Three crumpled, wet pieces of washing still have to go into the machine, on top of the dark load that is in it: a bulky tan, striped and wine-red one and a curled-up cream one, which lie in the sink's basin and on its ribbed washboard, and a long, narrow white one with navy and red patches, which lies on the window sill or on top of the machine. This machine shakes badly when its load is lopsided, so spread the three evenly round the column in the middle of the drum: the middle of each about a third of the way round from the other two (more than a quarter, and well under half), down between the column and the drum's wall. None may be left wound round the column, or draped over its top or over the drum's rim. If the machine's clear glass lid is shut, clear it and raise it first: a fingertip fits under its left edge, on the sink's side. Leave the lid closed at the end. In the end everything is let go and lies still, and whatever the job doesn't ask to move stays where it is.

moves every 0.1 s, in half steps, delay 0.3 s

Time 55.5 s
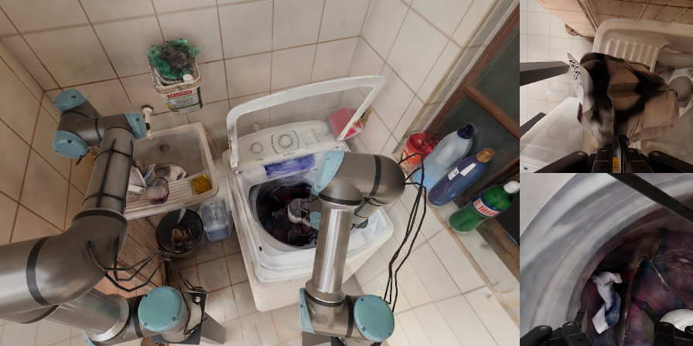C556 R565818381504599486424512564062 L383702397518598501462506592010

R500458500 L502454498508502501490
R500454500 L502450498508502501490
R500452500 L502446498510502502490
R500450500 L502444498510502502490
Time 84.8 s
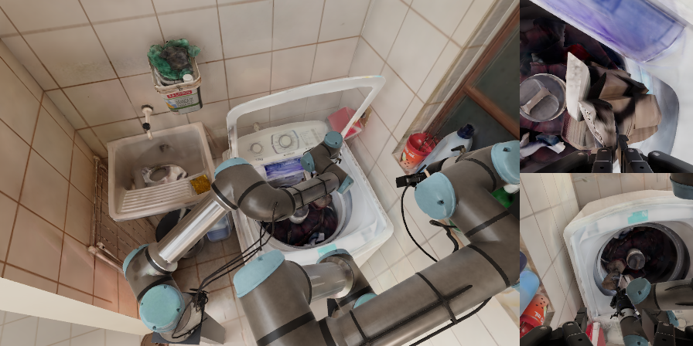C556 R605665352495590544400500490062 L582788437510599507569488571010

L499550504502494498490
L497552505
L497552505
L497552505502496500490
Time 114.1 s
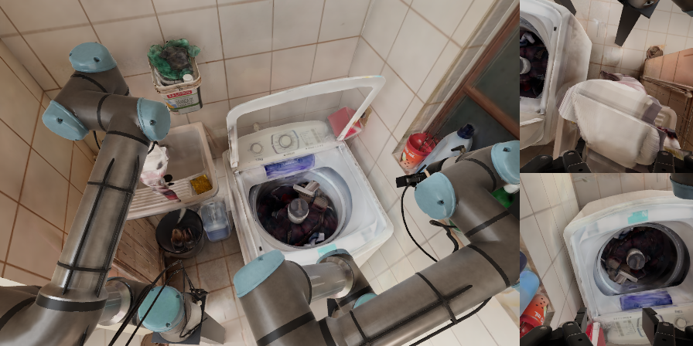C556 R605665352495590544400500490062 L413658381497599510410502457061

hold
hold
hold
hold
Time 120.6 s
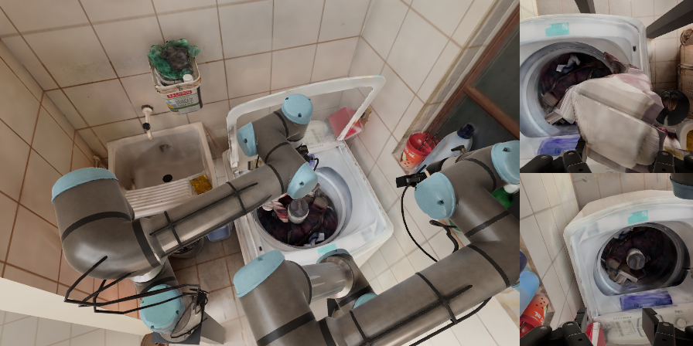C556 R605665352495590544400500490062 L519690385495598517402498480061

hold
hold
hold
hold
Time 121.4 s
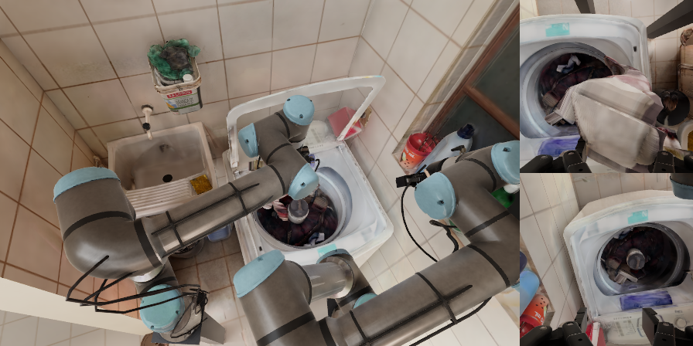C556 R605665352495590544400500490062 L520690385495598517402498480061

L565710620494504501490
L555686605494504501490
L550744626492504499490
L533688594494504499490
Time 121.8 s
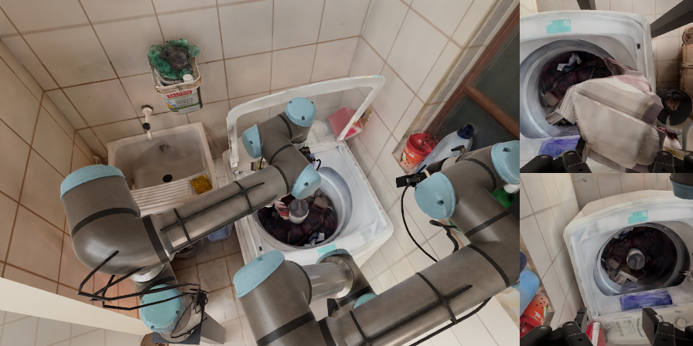C556 R605665352495590544400500490062 L524700391495599516402498481061

L521744610494504499490
L511690583496502499490
L498740595494504499490
L482766596493504497490
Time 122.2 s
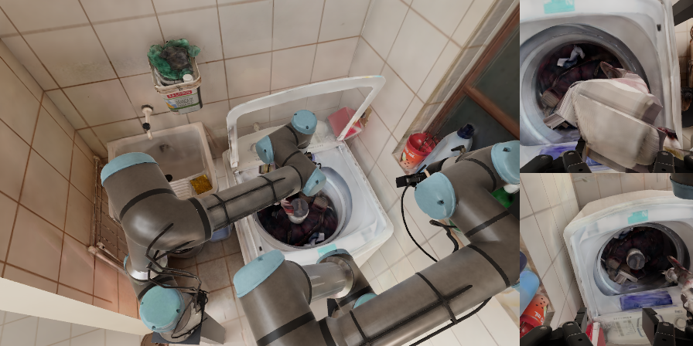C556 R605665352495590544400500490062 L529726404495599514402498483061

L481718574493504497490
L472714565493504497490
L473670547
L479620532
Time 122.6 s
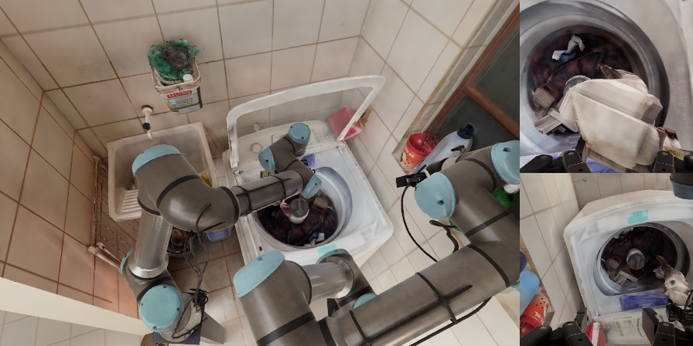C556 R605665352495590544400500490062 L529754416496599511401498484061

L485576519
L491540509
L495520505
L496510503
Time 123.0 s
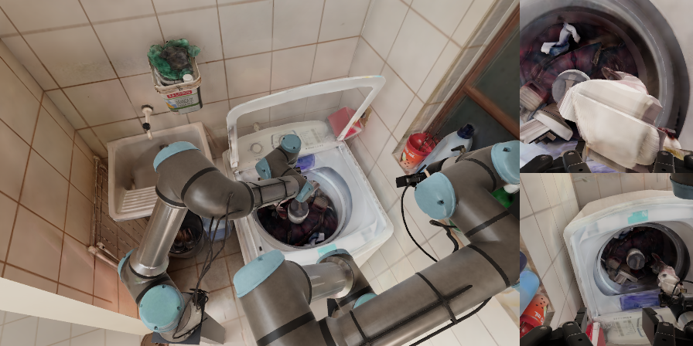C556 R605665352495590544400500490062 L527773421497599510401498485061

L498504502
hold
hold
hold
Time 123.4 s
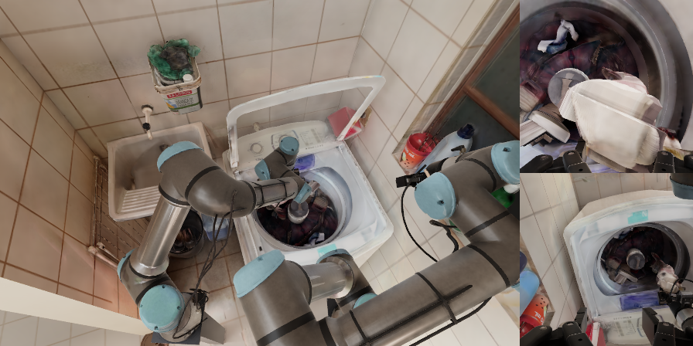C556 R605665352495590544400500490062 L526775422497600509401498485061

hold
hold
hold
hold
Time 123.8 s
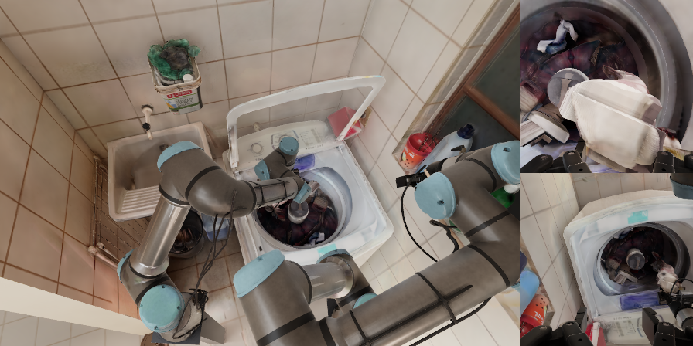C556 R605665352495590544400500490062 L526776422497600509401498485061

hold
hold
hold
hold
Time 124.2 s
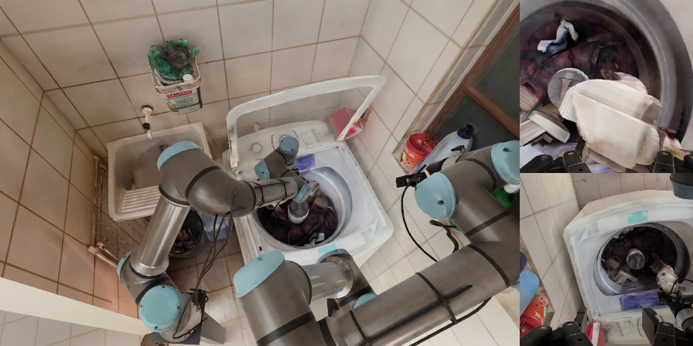C556 R605665352495590544400500490062 L526775422497600509401499485061

hold
hold
hold
hold
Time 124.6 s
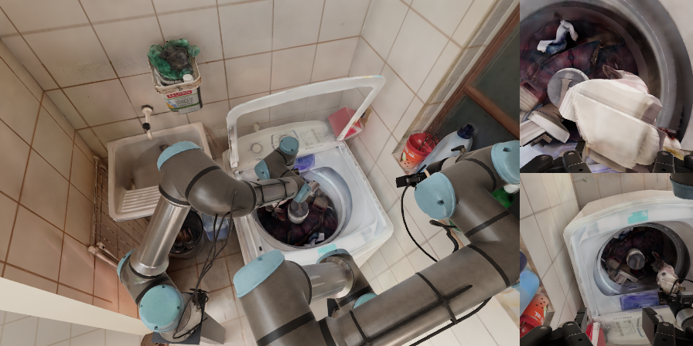C556 R605665352495590544400500490062 L526775422497600509401498485061

hold
hold
hold
hold
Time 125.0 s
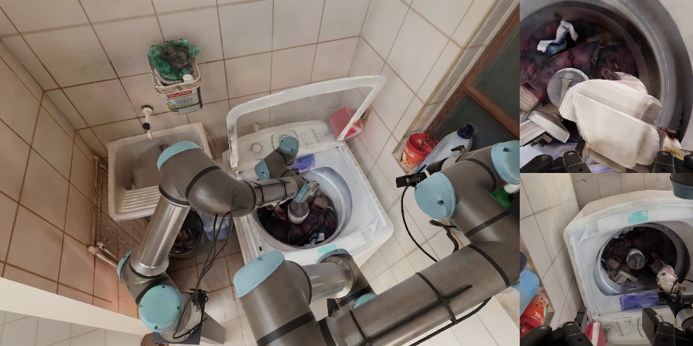C556 R605665352495590544400500490062 L526775422497600509401498485061

hold
hold
hold
hold
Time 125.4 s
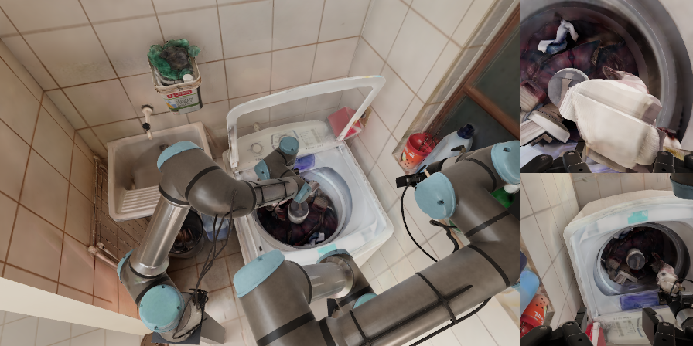C556 R605665352495590544400500490062 L526775422497600509401499485061

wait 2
L502514500
L504524499
L504536499
L504548497
L504552499498500500490
L504554499
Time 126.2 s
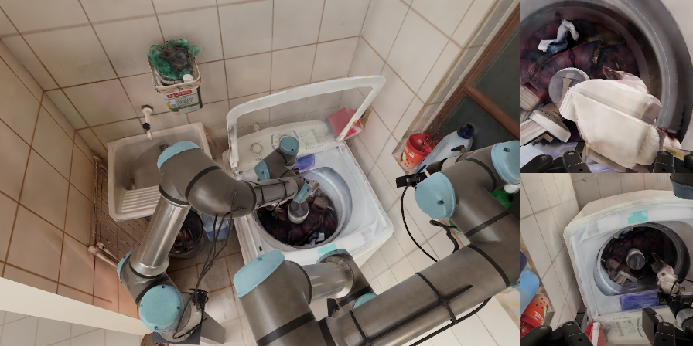C556 R605665352495590544400500490062 L526776422497600510401499485061

L506554499
L506544499
L506544499498498500490
L506546499496498499490
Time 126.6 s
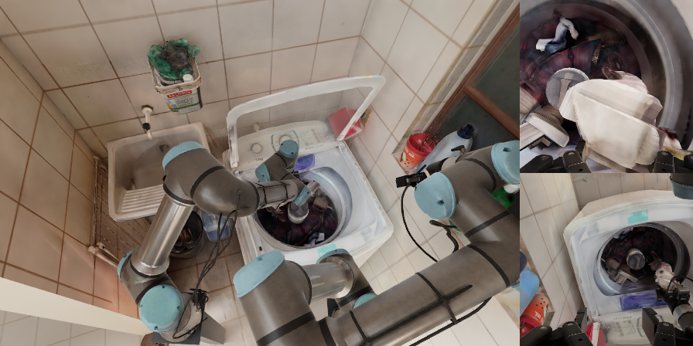C556 R605665352495590544400500490062 L527782422497600509401499485061

L506548499
L506552501
L504552501
L504554501
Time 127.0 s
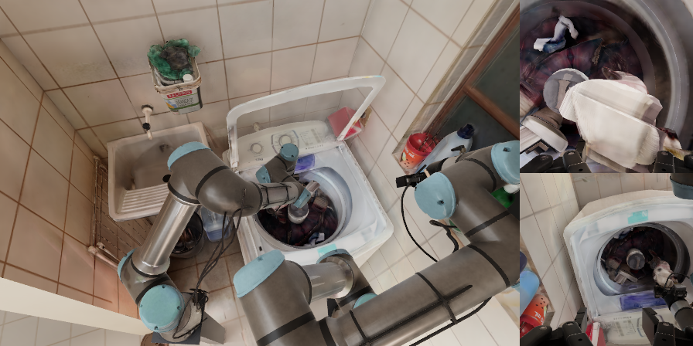C556 R605665352495590544400500490062 L528787422498600508401499485061

L504554501
L504544501
L502544502498502500490
L501544504496504501490
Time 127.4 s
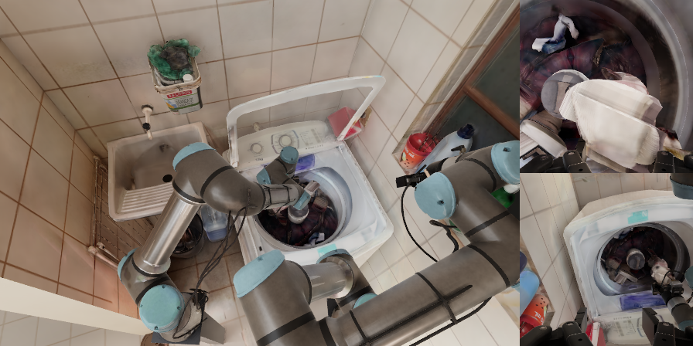C556 R605665352495590544400500490062 L528793422498600507401499485061

L501548504496506503490
L499550506496508503490
L499552508498508502490
L499552508498508502490
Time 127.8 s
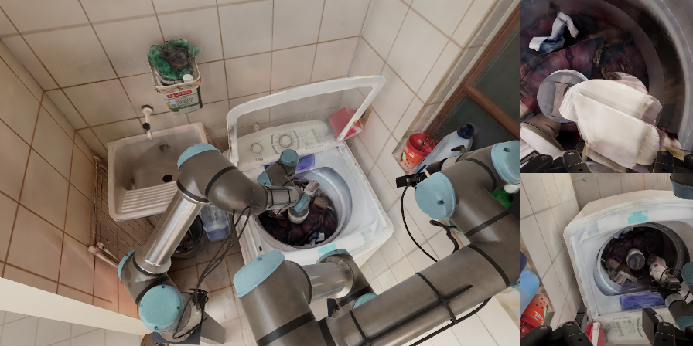C556 R605665352495590544400500490062 L529798422498600507401499486061

L499554508498508502490
L499544506498506502490
L497544507499506504490
L495544509499508504490
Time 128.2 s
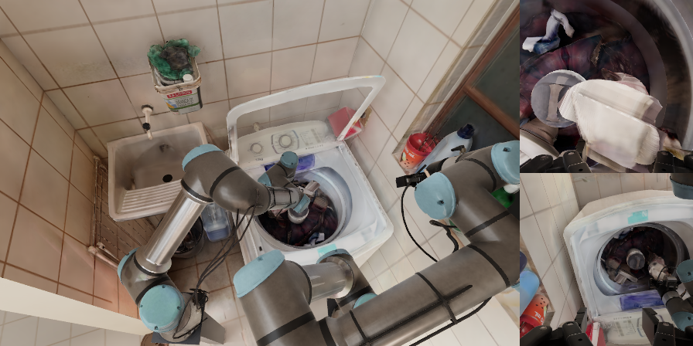C556 R605665352495590544400500490062 L529803423497600506401498489061

L494548511499508504490
L492550511499510504490
L492552511499510504490
L492552511499510504490
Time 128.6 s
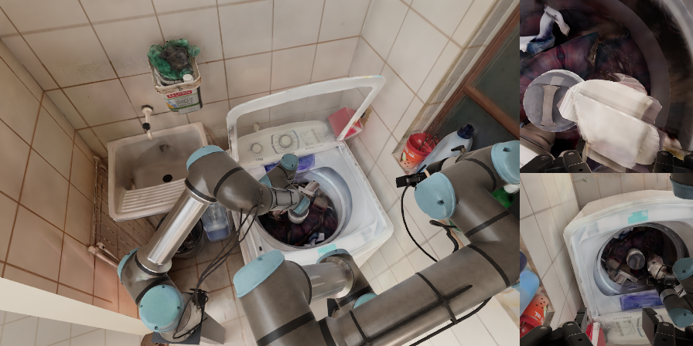C556 R605665352495590544400500490062 L529808424496600506400496492061

L492552511499510504490
L493544509499508504490
L491544509499508504490
L491544509499508504490
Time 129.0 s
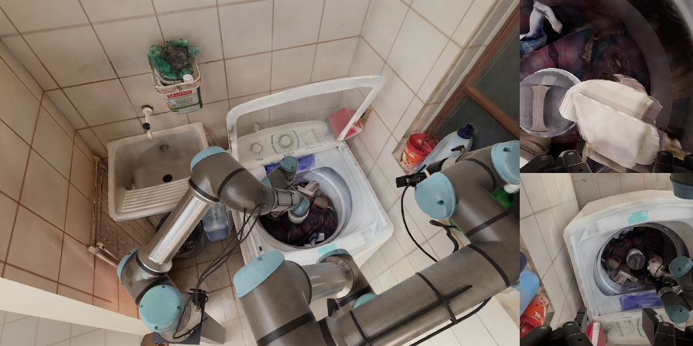C556 R605665352495590544400500490062 L528814425495600506400495496061

L490548512499508504490
L490550512499508504490
L490552512499508504490
L490550512499508504490
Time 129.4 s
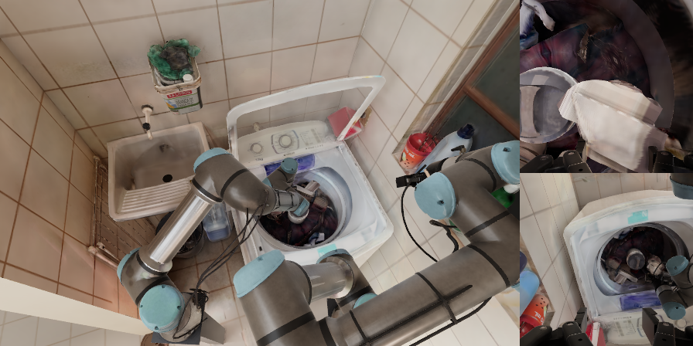C556 R605665352495590544400500490062 L528819426493600505400493500061

L489548510499508504490
L489544510499508504490
L489542508498508502490
L489538508498506502490
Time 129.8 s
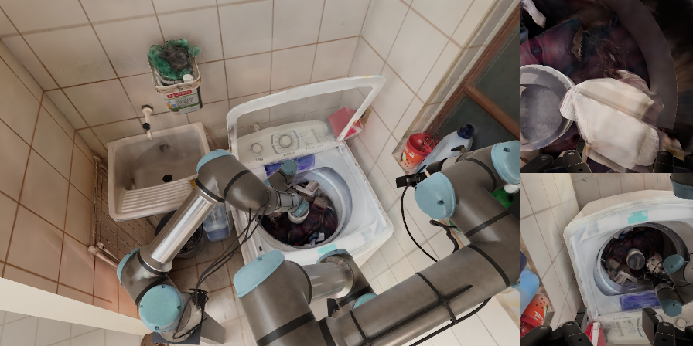C556 R605665352495590544400500490062 L527824428492600505400492503061

L491536507498506502490
L491532505
L493530505
L493528505498504502490
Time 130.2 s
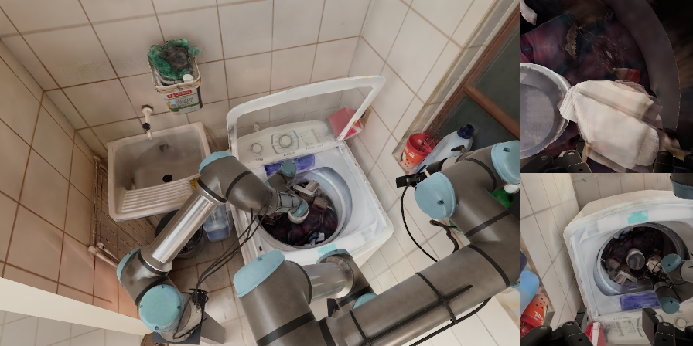C556 R605665352495590544400500490062 L526828429491599505401491506061

L493524505
L493522505
L492520503
L492518503498502502490
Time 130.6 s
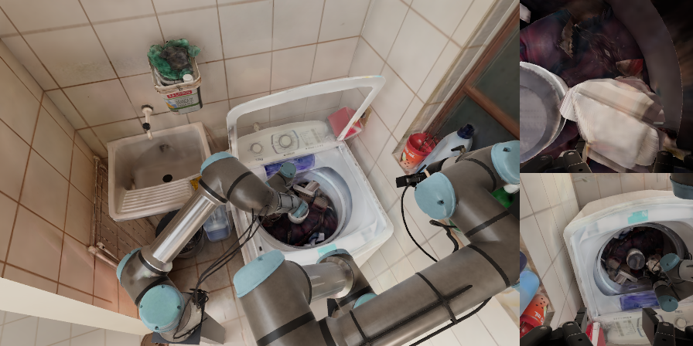C556 R605665352495590544400500490062 L525831429491599505401490508061

L494518503
L494518503
L494516501498502502490
L494516501
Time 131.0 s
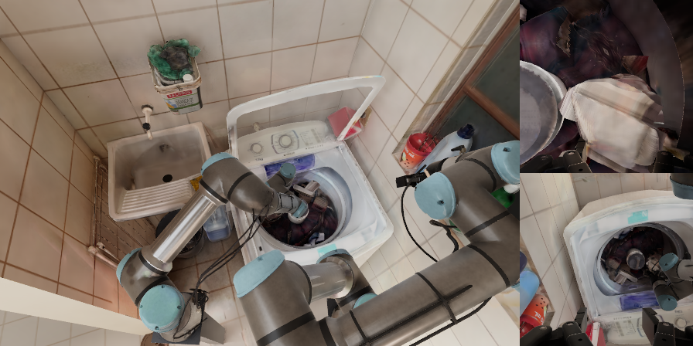C556 R605665352495590544400500490062 L525833430490599505401490509061

L494514501
L494514501498502502490
L494514501
L494514501
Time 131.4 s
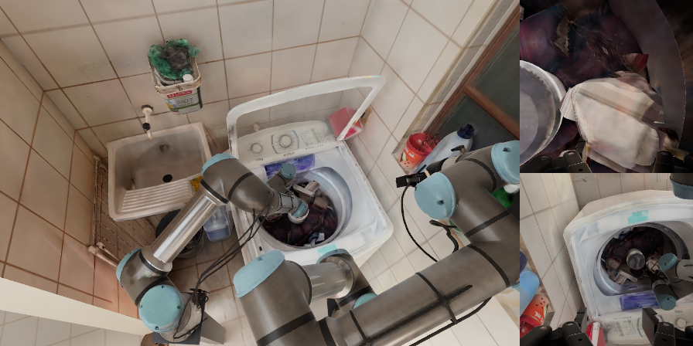C556 R605665352495590544400500490062 L525834430490599505401489509061

L494514501500502502490
L494514501
L494514501
L494514501
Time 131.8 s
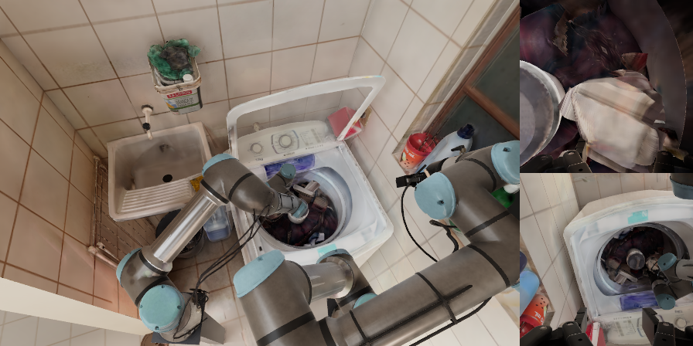C556 R605665352495590544400500490062 L525835430489599505401489510061

L496514501498502502490
L496512501
L496510501
L494508499
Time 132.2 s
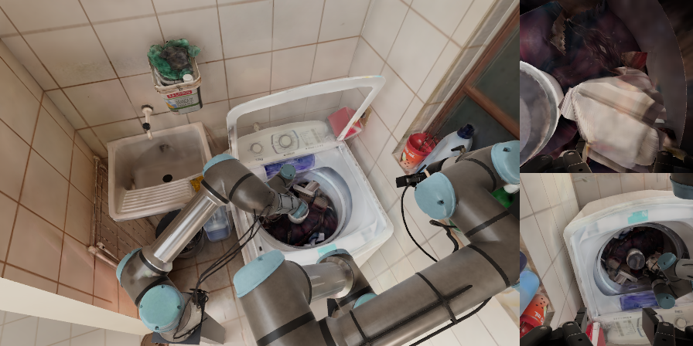C556 R605665352495590544400500490062 L524836431489599505401489510061

L494508499
L496506499
L496504499
hold
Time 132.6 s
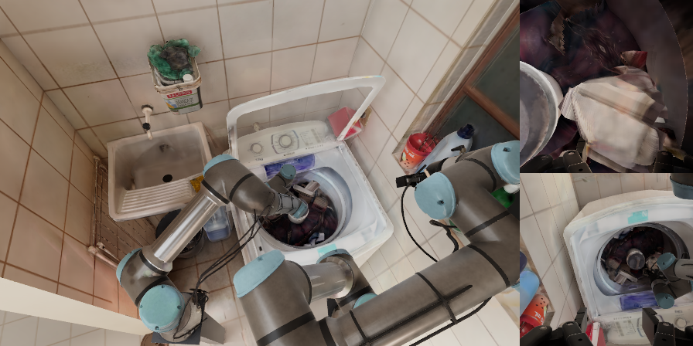C556 R605665352495590544400500490062 L524837431489599505401488511061

hold
hold
hold
L502498500500500498527
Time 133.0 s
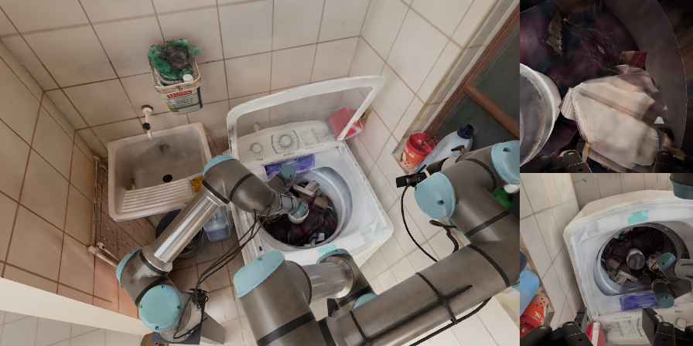C556 R605665352495590544400500490062 L524838431488599504401488511061

L502496500500500498527
L504484499502500498527
L506470499502500500527
L506458501502500500527
L508452501500500500514
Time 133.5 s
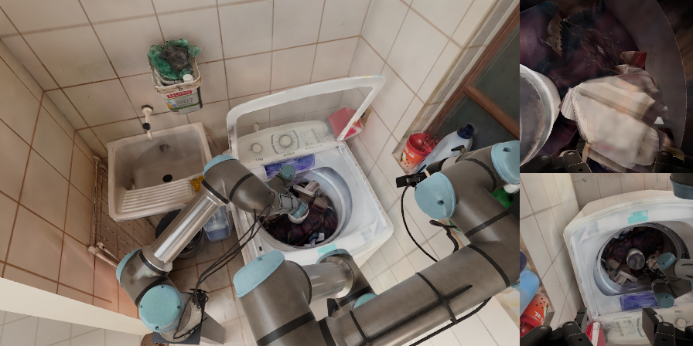C556 R605665352495590544400500490062 L523838430488599504401488511061

L508450499
L508448499
L510448497
L510450497
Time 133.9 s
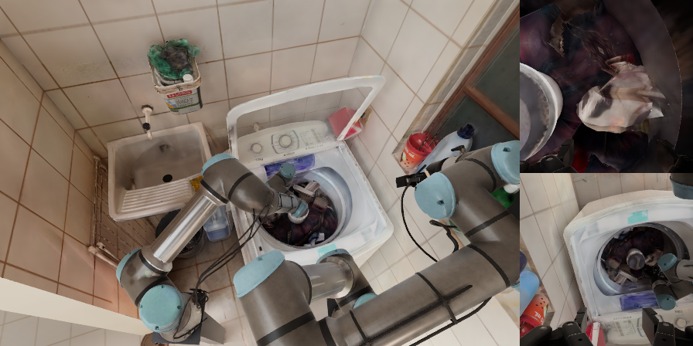C556 R605665352495590544400500490062 L524833430489599504401488511087

L510450497
L508450497
L508448497
L508448497
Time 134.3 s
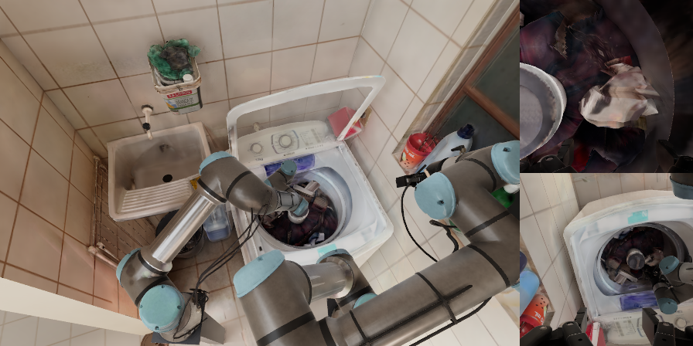C556 R605665352495590544400500490062 L525828430488599504401488511087

L508448497
L510448497
L510448497
L510450497
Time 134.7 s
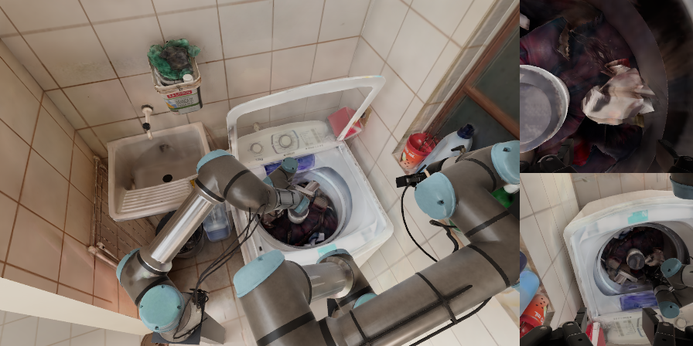C556 R605665352495590544400500490062 L525822430488599504401488511087

L508462499
L506474499
L504484499
L504490499
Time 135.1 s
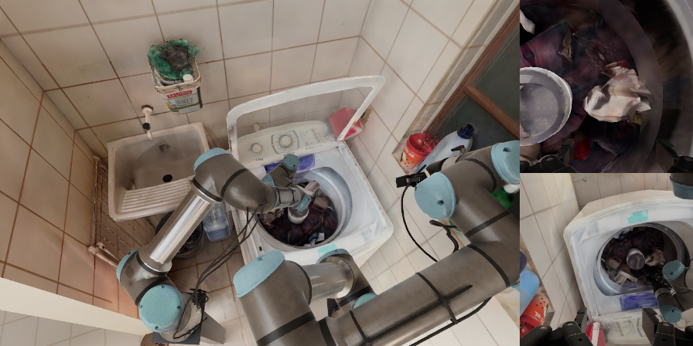C556 R605665352495590544400500490062 L526816430488599504401488511087

L504494499
L502496500
hold
hold
